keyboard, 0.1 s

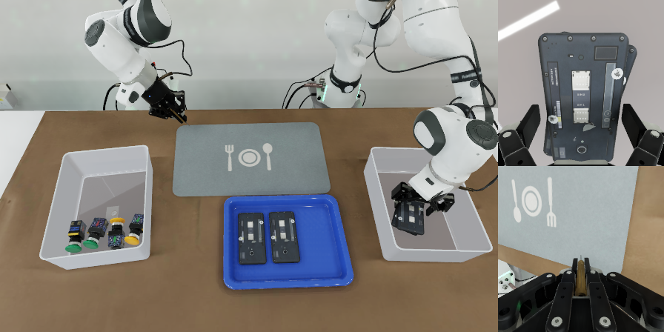R -198 738 712, 47 88 5, -88 47 -9, 11. L 497 839 449, 0 100 1, -96 -1 28, 87. Camera 853, 2 81 58, 100 -2 0

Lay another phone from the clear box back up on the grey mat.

R> x11 L> f1 w1 x40
